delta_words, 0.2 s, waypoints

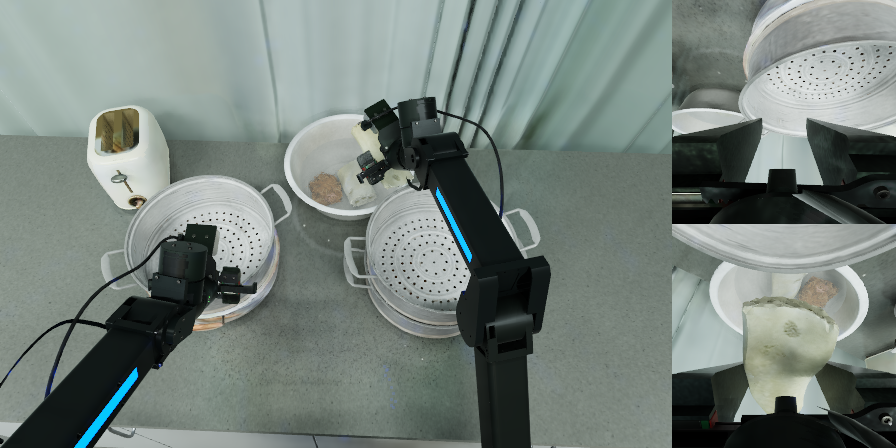R 85 697 604, -30 72 62, -83 12 -54, 61. L -213 721 353, 5 75 66, -100 0 8, 40. Camera 949, -1 84 54, 100 1 0

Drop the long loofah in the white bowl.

R left 21 down 9 away 30 tipaway 3 cw 6 tipleft 2 close 35 L right 0 open 1
